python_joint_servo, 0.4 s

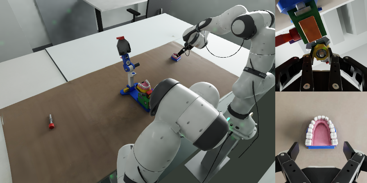R joints -14 14 2 -125 44 163 -65, 641 -538 55, 48 13 -87, 25 -97 0, 87. L joints 56 -18 -141 -141 85 98 46, 336 30 120, 99 16 1, -16 91 37, 35. Camera -175 522 868, 57 -42 -70, -59 -81 0
right.servo_j([-0.245, 0.251, 0.034, -2.185, 0.771, 2.846, -1.135])
right.gripper.move(0.087)
left.servo_j([0.982, -0.313, -2.457, -2.456, 1.491, 1.712, 0.804])
left.gripper.move(0.035)

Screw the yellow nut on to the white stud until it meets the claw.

right.servo_j([-0.246, 0.282, 0.042, -2.166, 0.784, 2.860, -1.145])
right.gripper.move(0.088)
left.servo_j([0.983, -0.316, -2.457, -2.450, 1.479, 1.711, 0.806])
left.gripper.move(0.005)
